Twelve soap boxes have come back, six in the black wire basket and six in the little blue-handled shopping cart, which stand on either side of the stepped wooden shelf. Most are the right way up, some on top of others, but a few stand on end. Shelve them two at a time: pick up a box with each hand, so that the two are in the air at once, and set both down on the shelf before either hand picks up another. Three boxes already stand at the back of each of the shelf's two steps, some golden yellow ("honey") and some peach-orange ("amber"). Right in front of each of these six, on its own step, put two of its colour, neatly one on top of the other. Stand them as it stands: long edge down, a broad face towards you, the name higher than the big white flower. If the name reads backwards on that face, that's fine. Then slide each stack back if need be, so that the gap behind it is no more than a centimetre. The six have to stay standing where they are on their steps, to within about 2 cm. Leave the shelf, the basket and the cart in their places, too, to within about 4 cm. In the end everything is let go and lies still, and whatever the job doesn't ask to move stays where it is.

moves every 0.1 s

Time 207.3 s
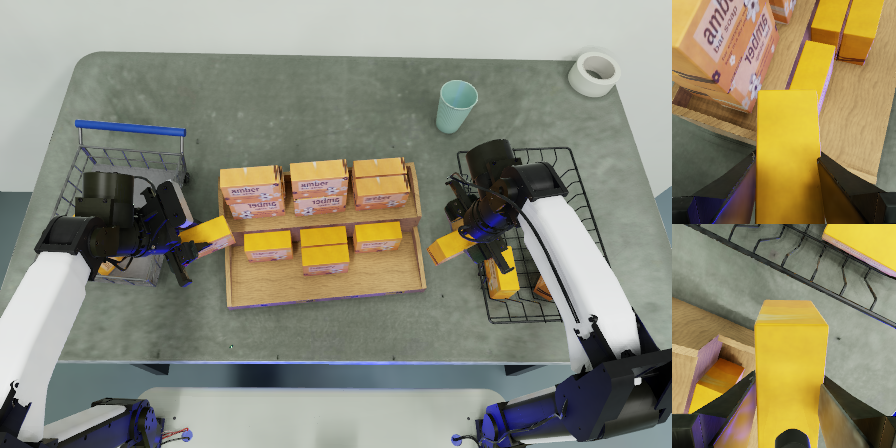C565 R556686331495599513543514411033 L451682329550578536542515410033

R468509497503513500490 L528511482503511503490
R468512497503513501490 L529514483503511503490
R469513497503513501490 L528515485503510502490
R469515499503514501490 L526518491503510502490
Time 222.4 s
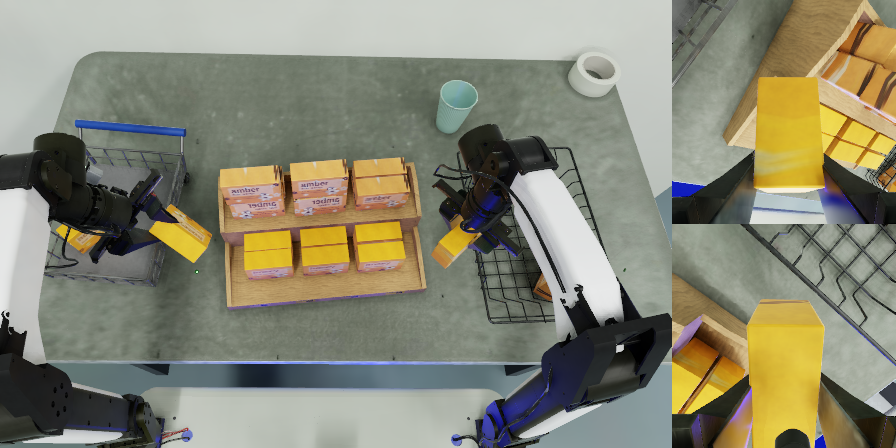C565 R557685332499600501566501425033 L436676331551584516562451561033

R478503501499516499490 L519509499485484493490
R477503501499516499490 L519510499485484494490
R477503501499516499490 L520510499485485494490
R478502501499515499490 L520510499485485494490
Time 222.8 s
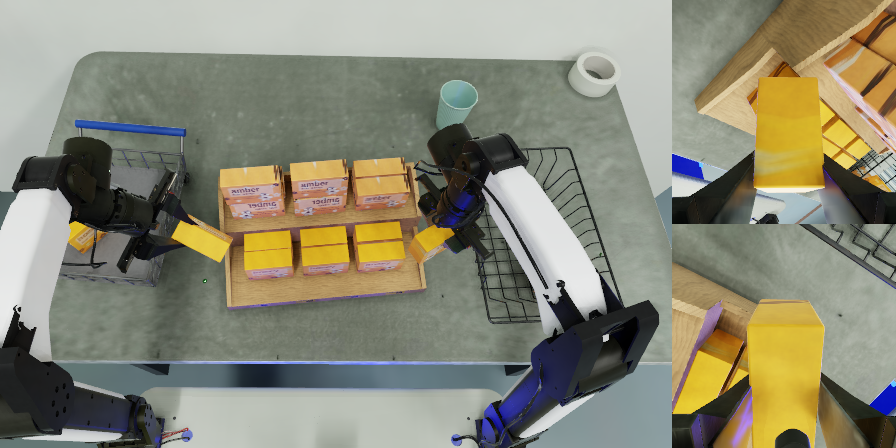C565 R547685332499600501552501415033 L445679330558581511544458579033

R478503501498515498490 L520510500485484493490
R478503501498516498490 L519509500485484493490
R478504500499516498490 L519509500485484494490
R479503500499516498490 L520510499485484494490
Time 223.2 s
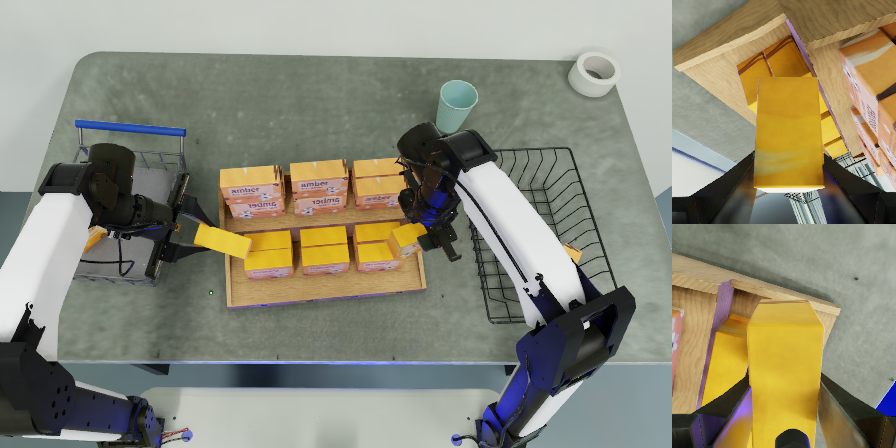C565 R538685333499600500536500407033 L453682329564576507524471592033

R479503500499515499490 L520510499485484494490
R481504500499514499490 L519508500486485494490
R489503500499509498490 L512505501491490496490
R492503500499507498490 L510505501492491497490
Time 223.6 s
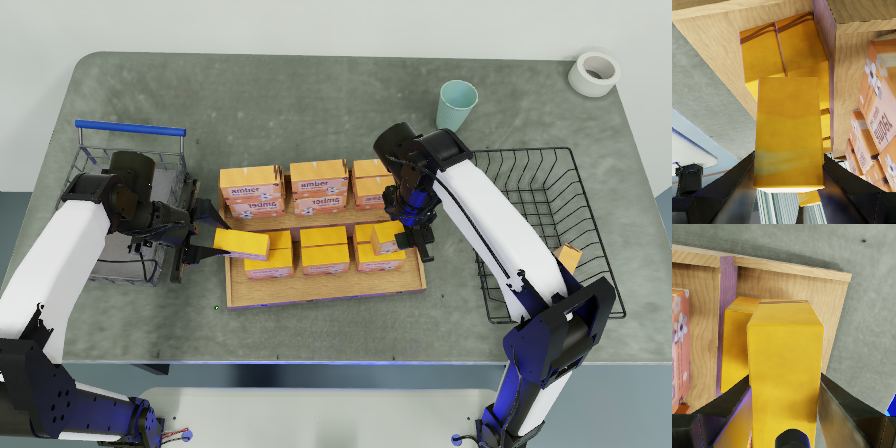C565 R531686333499600500523501403033 L459684328569572506508484598033

R493503499499507498490 L510506500492491497490
R492504499498506498490 L511506500492491497490
R496503499498505498490 L507504501495493499490
R497503499499504498490 L506503501496494499490
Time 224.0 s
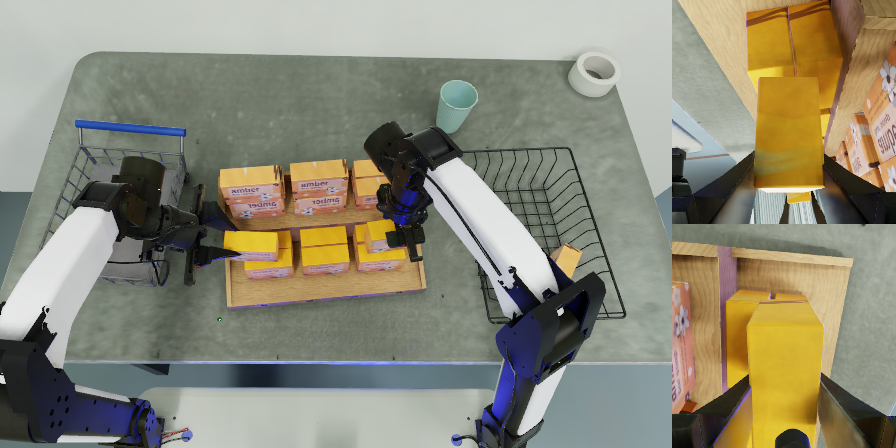C565 R528686334499600500517500401033 L463686328572569507499492600033

R497503498499504498490 L506504500495494499490
R496503498499504498490 L507504500494494499490
R497504499499503498490 L505504501496495499490
R497503499499503498490 L505504501496496499490
